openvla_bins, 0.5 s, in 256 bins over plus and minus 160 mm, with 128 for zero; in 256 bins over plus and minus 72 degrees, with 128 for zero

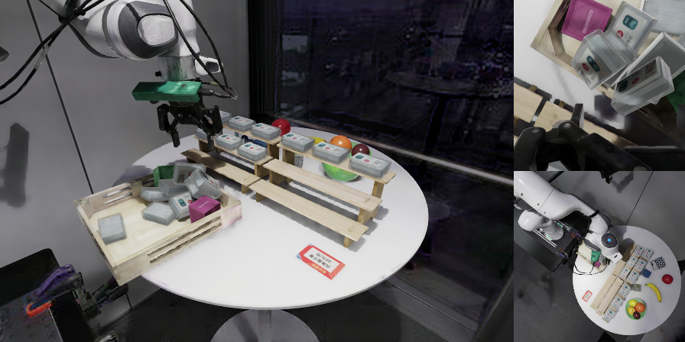R -153 -57 703, 5 86 51, -97 -9 23, 83. Camera 453, -1 -87 -49

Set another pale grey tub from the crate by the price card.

87 143 104 124 51 95 255
